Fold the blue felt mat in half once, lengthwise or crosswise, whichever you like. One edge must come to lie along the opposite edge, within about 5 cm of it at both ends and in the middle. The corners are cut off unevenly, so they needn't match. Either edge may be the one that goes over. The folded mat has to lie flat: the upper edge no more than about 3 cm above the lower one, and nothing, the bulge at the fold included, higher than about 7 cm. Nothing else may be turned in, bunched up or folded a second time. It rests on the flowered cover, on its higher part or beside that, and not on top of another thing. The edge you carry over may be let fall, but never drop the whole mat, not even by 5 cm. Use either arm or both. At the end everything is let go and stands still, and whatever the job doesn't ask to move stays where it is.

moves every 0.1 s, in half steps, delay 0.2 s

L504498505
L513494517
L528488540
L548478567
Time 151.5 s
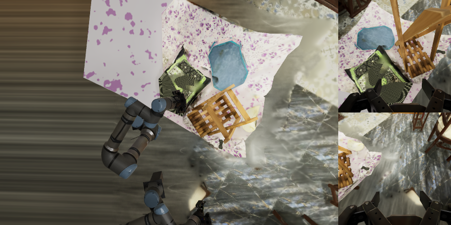C588 R545888100548587512519502402088 L509887277548587512517504402088

L569474596500498497500
L590472626
L610476655
L630484682500498497500
L649498708501498496500
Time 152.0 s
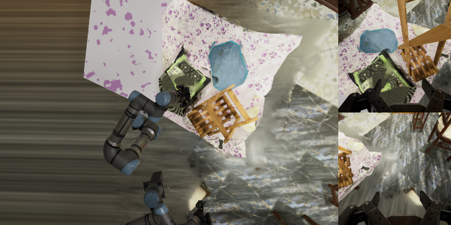C588 R545888100548587512519502402088 L520883292549586512518504402088

L620504665
L632522680501498496500
L644542697498498496500
L617538660
L635562683498498496500
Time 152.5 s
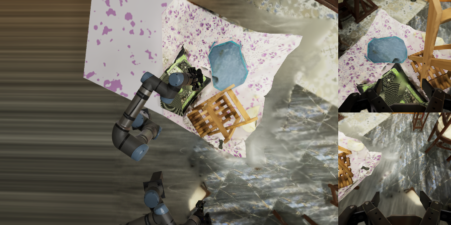C588 R545888100548587512519502402088 L538884317550585513519503402088

L648590702
L622578663
L636608684500496497500
L645640695501496496500
L617618655
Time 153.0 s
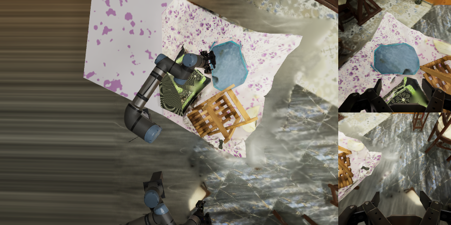C588 R545888100548587512519502402088 L558895344551585512520502402088

L628652668
L632682673498498496500
L606652637
L611682644498498496500
L611706641
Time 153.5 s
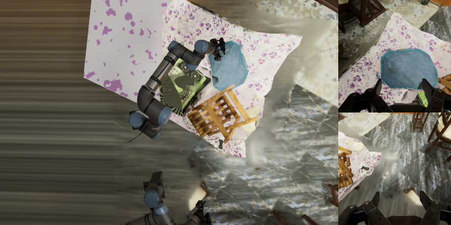C588 R545888100548587512519502402088 L578917370553584513522502402088

L587668609
L587692609500498497500
L583708601
L581728600501498496500
L562682574
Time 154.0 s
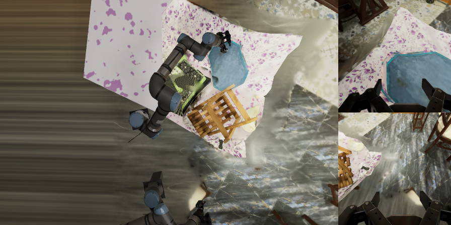C588 R545888100548587512519502402088 L592944389554583513522501403088

L555682564
L548672554500498497500
L541664546
L535646537
L525612527
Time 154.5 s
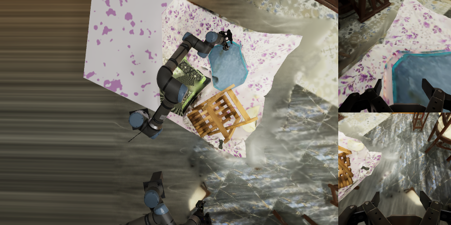C588 R545888100548587512519502402088 L601972400555582514523501403088

L516574516
L509544509
L505524503
L503512502
L502506501
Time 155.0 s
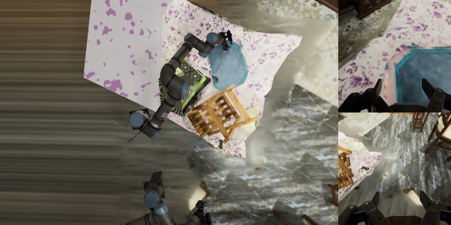C588 R545888100548587512519502402088 L604986403555582514524500403088

hold
hold
hold
hold
hold
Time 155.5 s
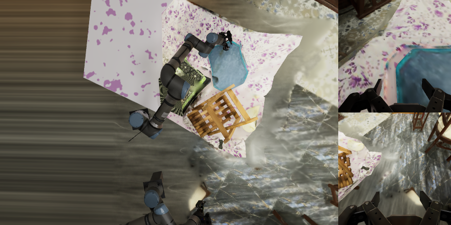C588 R545888100548587512519502402088 L604987403555582514524500403088

L500500500498500499461
L500502500498500499461
L499504502498500499461
L498506503
L498510503500498500469
L498510503500498500484
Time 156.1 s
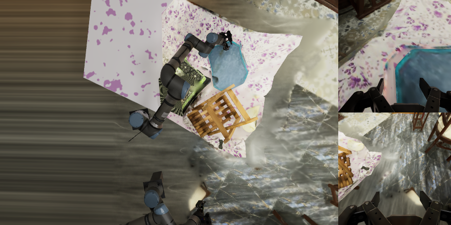C588 R545888100548587512519502402088 L604987403556582513524499403058

L498510503
L497510505
L496512502
L495512504
L495512504
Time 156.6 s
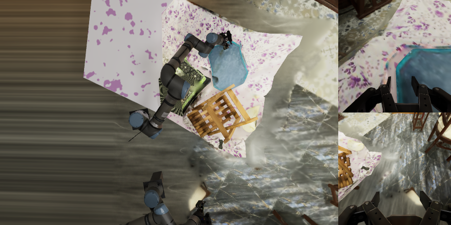C588 R545888100548587512519502402088 L604988403556582513524499403049

L496512502
L498512503
L498512503
L498512503
L498510503
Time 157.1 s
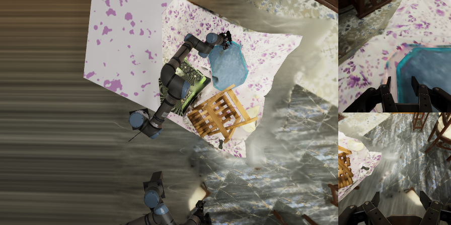C588 R545888100548587512519502402088 L604989403556582513524499403049

L498508503
L499508502
L499508502
L499510502
L497512500
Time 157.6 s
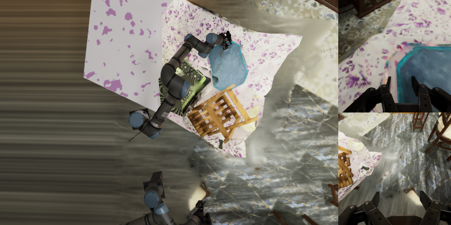C588 R545888100548587512519502402088 L604990403556582513524499403049

L497512500
L497512500
L497514500
L500500500
hold
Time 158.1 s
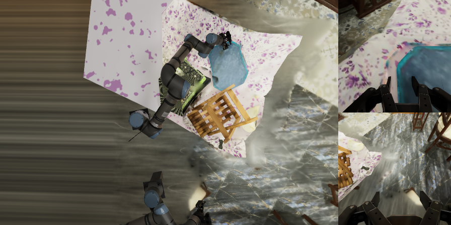C588 R545888100548587512519502402088 L604991404556582514524500403049

hold
hold
hold
L500498500500500500460
L500500500500500500460
L500500500501500498460
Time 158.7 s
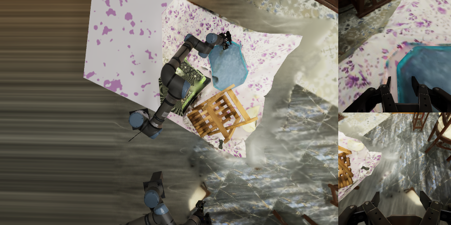C588 R545888100548587512519502402088 L604991404556582514524499403049

hold
L499500502500500500460
L497504500500500500474
L498504499500500500489
L498502499500500500491
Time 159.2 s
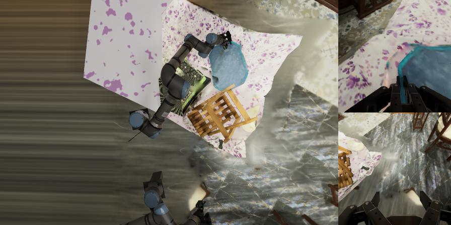C588 R545888100548587512519502402088 L604990404556582514524500403010

L498502499500500500491
L498502499500500500491
hold
hold
hold
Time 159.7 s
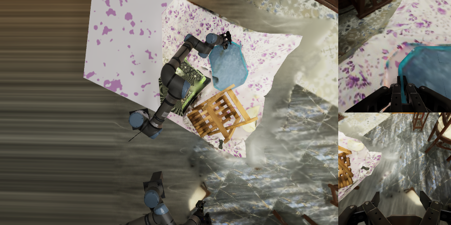C588 R545888100548587512519502402088 L604990404556581514524500403009

hold
L504482498
L511464495501502498491
L515420486504504498491
L519378477508506496491
L519346467509506494491
L517328456510506493491
L513322448510506493491
L509360457508506496491
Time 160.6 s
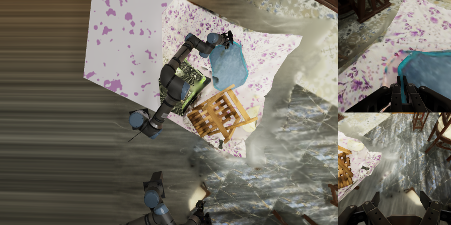C588 R545888100548587512519502402088 L607974400558580515522502403009

L507360453508506496491
L504358449508506496491
L502344442508506496491
L501334434509506494491
L498368447506504495491
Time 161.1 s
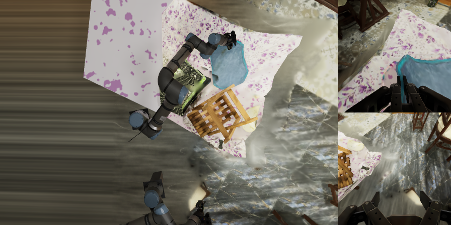C588 R545888100548587512519502402088 L608954393560578516520506402009

L498366444506504495491
L498404459505502496491
L498432472
L500458483
L500476490
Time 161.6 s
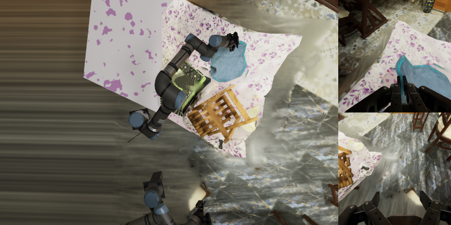C588 R545888100548587512519502402088 L607936386562576518518508402009

L501486496
L500490497
L500492500
L500496500
hold
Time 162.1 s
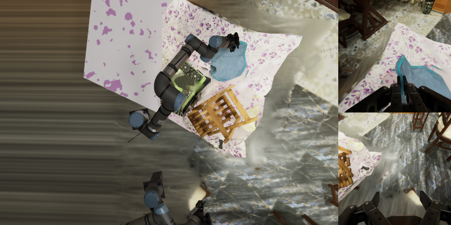C588 R545888100548587512519502402088 L607933384562576518518509402009

hold
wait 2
L507508483
L521530436503504502491
L535558372508506503491
L544582308512508504491
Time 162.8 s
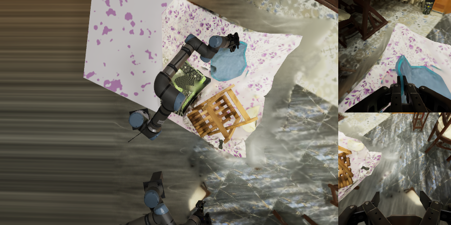C588 R545888100548587512519502402088 L608933383562576518518509402009

L540596265514510505491
L528578306510508503491
L516572312510506503491
L506558351509504501491
L501540395507504500491
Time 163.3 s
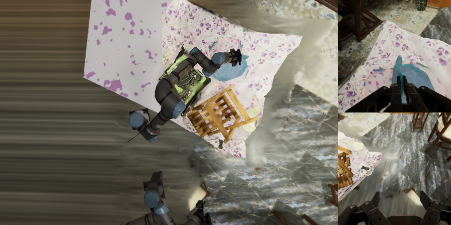C588 R545888100548587512519502402088 L614946353562576520513515402009

L499526433
L497514463
L498508482
L499504492
L500502497
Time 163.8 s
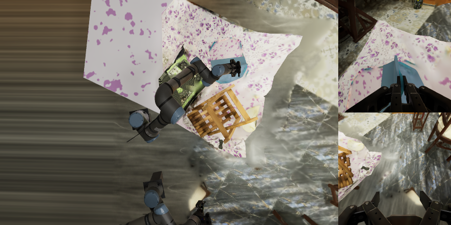C588 R545888100548587512519502402088 L614949343562576521512518402009

hold
hold
hold
L500498503497498500514
L500498503497498500513
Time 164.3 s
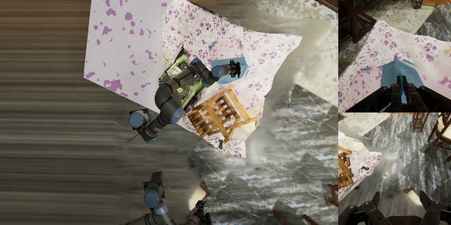C588 R545888100548587512519502402088 L614950342562575521511518402009

L500498503497500500513
L499500502500500500513
L500500500500500500511
hold
hold
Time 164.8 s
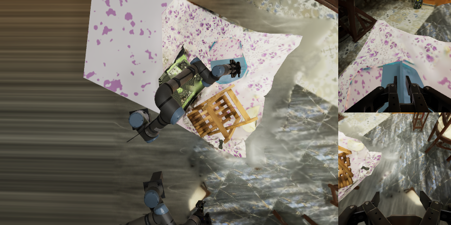C588 R545888100548587512519502402088 L614949342562576521512517402023

hold
hold
hold
hold
hold
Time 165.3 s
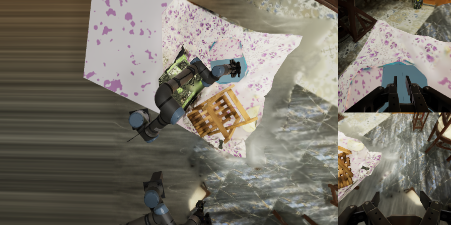C588 R545888100548587512519502402088 L614949342562576521512517402023

L478470506493498503540
L456438513485498504540
L436408521478496506540
L423386526474494509540
L417374527471494509540
L414368527471492509540
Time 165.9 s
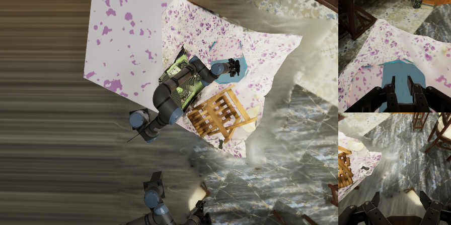C588 R545888100548587512519502402088 L607941344559579516513510401052

L433398521478494506529
L453428513485496504525
L473456507490498503521
L487476505494500501510
L492486504
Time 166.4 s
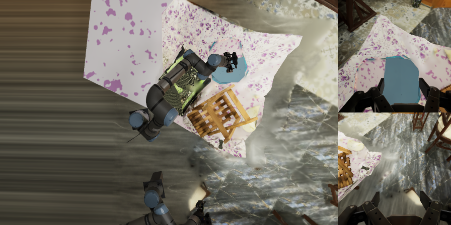C588 R545888100548587512519502402088 L599928347556582509515500401086

L496492502
L498494503
hold
hold
hold
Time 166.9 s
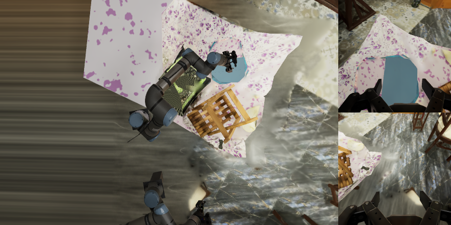C588 R545888100548587512519502402088 L598926347556582508515499401088

hold
hold
hold
hold
hold
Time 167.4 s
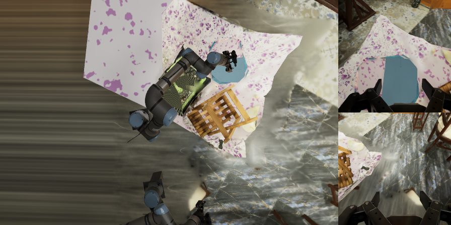C588 R545888100548587512519502402088 L598926347556582508515499401088

hold
hold
hold
hold
hold
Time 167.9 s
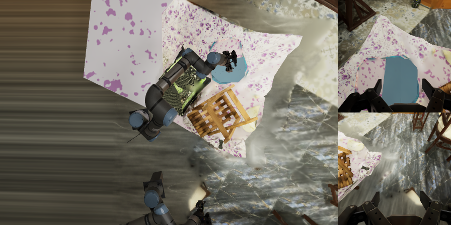C588 R545888100548587512519502402088 L598926347556582508515499401088

hold
hold
hold
hold
hold
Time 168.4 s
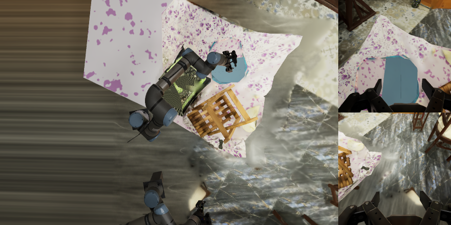C588 R545888100548587512519502402088 L598926347556582508515499401088

done
